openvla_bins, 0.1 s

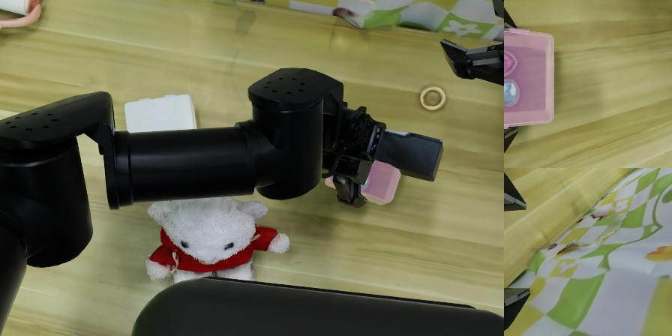R 261 -167 713, -50 -46 74, 75 -65 11, 78. L 174 4 895, 41 29 86, -36 92 -14, 86. Camera 920, 0 -15 -99

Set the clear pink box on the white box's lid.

128 128 128 128 128 128 186 128 126 117 128 128 128 183
